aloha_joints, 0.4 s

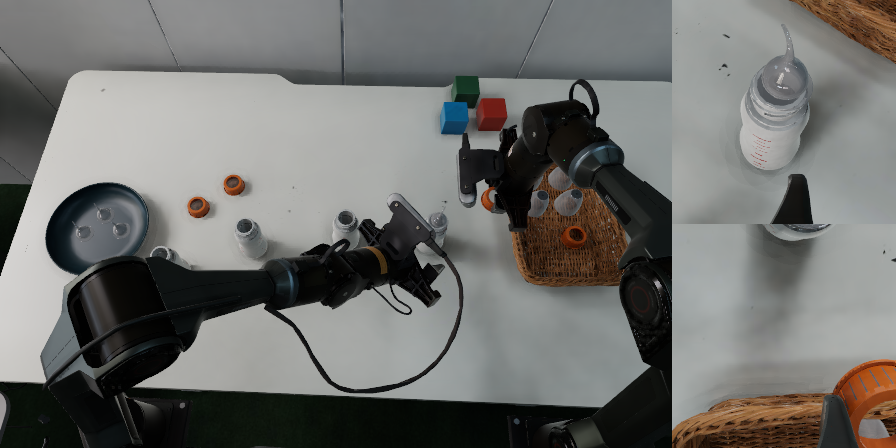R joints 12 106 -79 -2 60 -79, 375 -237 151, 8 2 -100, 100 0 8, 38. L joints -57 111 -61 -11 -5 3, 272 -110 140, 40 -63 -67, -78 -61 11, 64. Camera -4 1 858, 41 4 -91, 4 -100 -2
[-1.003, 1.939, -1.063, -0.197, -0.081, 0.054, 0.66, 0.214, 1.847, -1.370, -0.032, 1.053, -1.383, 0.39]

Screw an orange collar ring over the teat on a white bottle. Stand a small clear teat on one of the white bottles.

[-1.136, 2.357, -0.963, -0.511, -1.054, 0.122, 0.75, 0.370, 1.858, -1.469, -0.044, 1.144, -1.876, 0.34]
